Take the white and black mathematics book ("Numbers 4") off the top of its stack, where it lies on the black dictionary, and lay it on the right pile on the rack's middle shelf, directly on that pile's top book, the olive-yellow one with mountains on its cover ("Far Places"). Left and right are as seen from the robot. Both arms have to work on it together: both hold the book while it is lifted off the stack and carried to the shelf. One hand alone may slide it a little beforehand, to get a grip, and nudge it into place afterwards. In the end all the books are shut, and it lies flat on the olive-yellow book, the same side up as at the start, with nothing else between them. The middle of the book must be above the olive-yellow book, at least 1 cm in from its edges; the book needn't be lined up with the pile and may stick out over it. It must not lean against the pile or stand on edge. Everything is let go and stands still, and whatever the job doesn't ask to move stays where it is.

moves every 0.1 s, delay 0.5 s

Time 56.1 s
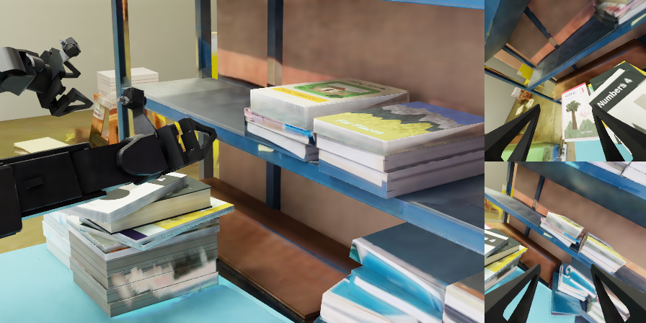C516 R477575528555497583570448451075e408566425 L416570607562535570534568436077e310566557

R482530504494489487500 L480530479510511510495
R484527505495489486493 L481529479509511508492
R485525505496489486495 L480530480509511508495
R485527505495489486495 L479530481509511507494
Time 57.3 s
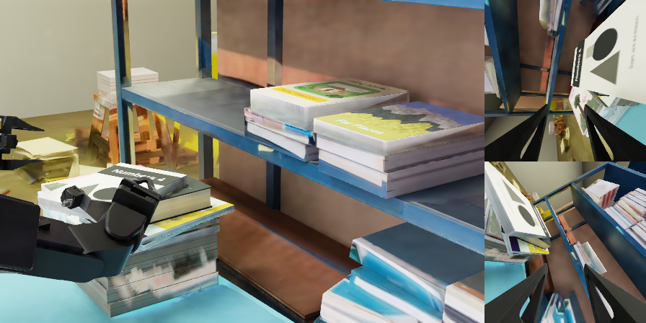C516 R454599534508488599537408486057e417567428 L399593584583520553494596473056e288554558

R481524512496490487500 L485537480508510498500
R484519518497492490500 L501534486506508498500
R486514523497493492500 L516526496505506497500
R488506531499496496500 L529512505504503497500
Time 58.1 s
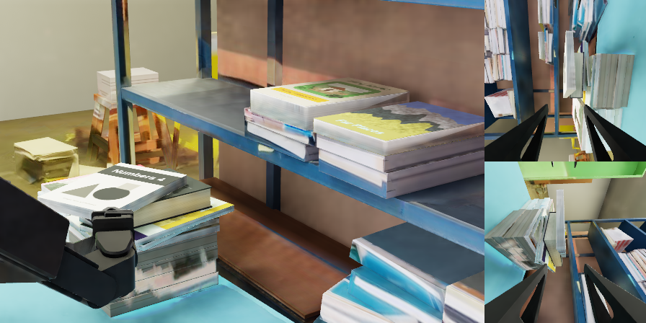C516 R439614541477500597501400500057e424569441 L390613570596502528498600499056e293558557

R496501517 L520497503
R495499516 L518497503
R496500513 L514497503
R497501509 L511498502
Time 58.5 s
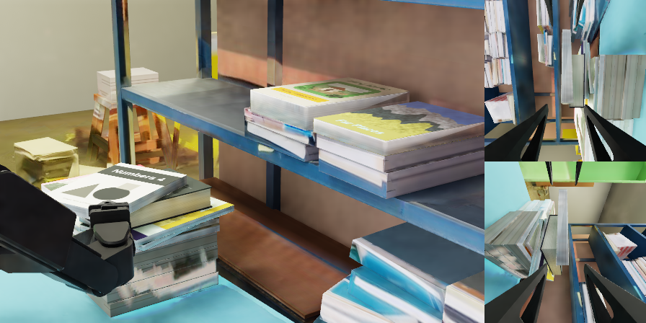C516 R437614550477499597500400499057e425570448 L398615573596501528498600500056e300562558

R498501509 L511498501
R497500510 L512499501
R496500512 L513498502
R497500511 L512497502
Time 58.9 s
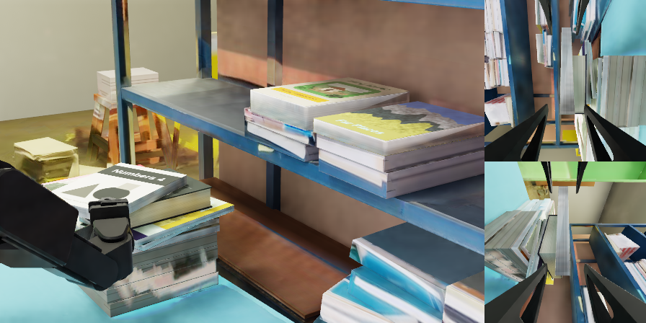C516 R436614555477499597500400499056e425570452 L403615574596501527499600500056e303563559

R498500507 L508497501
R499500504 L506498500
R499500503 L505498499
R499500503 L505498500
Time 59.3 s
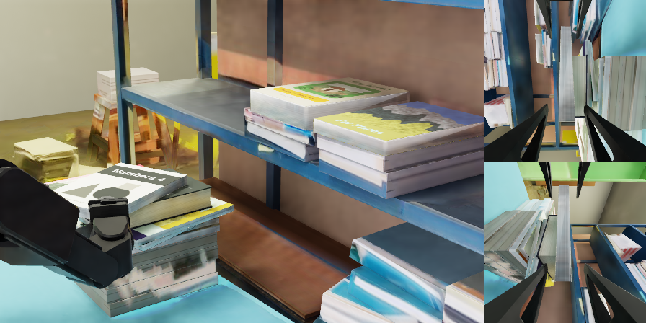C516 R435614557477499597500400500057e425570454 L405615575596501527499600500056e305564559

R499500503 L505497500
R499500503 L505497500
R499500502 L505497500
R499500502 L503498500
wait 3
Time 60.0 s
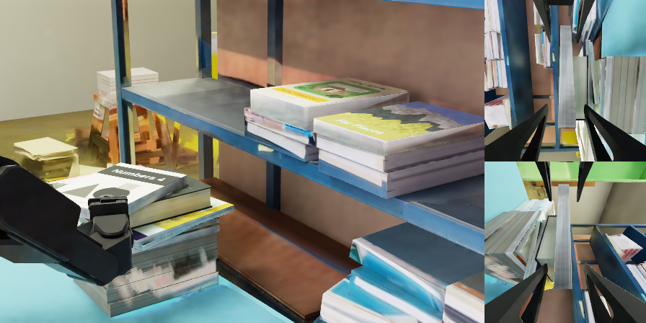C516 R435614559476500597500400500057e425570455 L407615575596501527499600500056e306564559

hold
R499500500500500500460 L500500500500500500460
R500500500500500500460 L500500500500500500460
R500500500500500500466 L500500500500500500468
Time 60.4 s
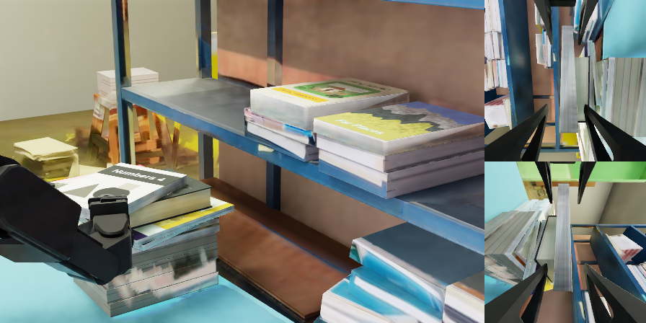C516 R435614559476500597500400500056e425570456 L407615575596500527499600500056e307564559

R500500500500500500486 L500500500500500500488
R500499500500500500490 L500500500500500500490
R500498500500500500490 L500500500500500500490
R500498500500500500490 L500500500500500500490
R500495500 L500495500
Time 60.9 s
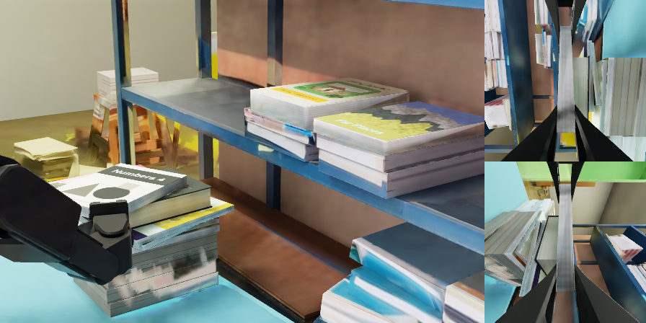C516 R435615559476500597501400500020e425570456 L407615575596501527499600500020e307565559

R500491499 L500491500
R500478499 L499481500
R498468499 L498470500
R496457500504499498490 L496460500
R497453501504498498490 L498456500502501498490
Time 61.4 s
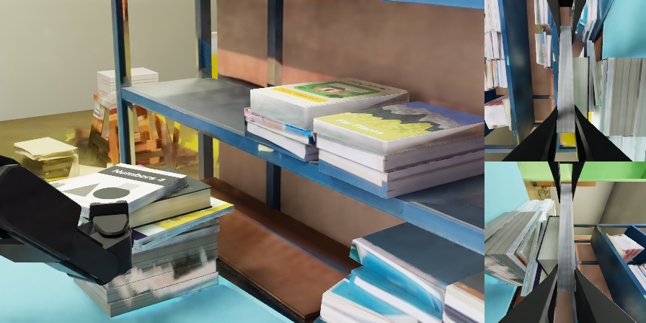C516 R435615559476501597501400502020e425570454 L408614575596501528499600500020e306564560

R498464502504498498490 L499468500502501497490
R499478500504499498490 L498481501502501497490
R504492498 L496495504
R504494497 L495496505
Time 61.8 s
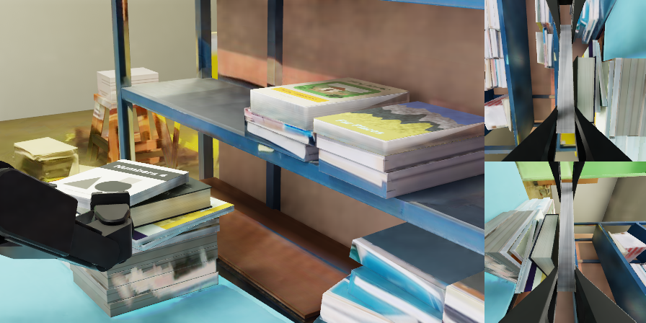C516 R435607559477503597503400504020e424570449 L408606574596503528497600498020e302562560

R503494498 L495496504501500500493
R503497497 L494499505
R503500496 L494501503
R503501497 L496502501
